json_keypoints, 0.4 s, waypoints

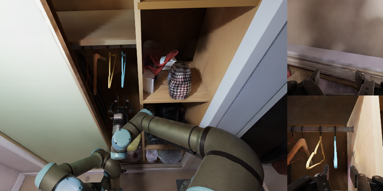R 428 82 1364, 98 0 21, 0 -100 -1, 43. L 341 218 249, 25 -31 -92, -2 94 -33, 70. Camera -122 -42 1962, 69 0 -73, -3 -100 -2
{"right": {"points": [310.8, 81.8, 1339.5, 428.3, 113.2, 1364.4, 428.2, 49.9, 1364.0]}, "left": {"points": [310.9, 255.4, 359.2, 340.1, 260.5, 234.5, 342.1, 175.5, 264.0]}}

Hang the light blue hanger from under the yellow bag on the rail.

{"right": {"points": [302.8, 81.4, 1339.3, 420.3, 113.0, 1364.3, 420.2, 49.4, 1364.0]}, "left": {"points": [310.9, 255.5, 359.3, 340.3, 260.4, 234.7, 342.3, 175.8, 264.0]}}
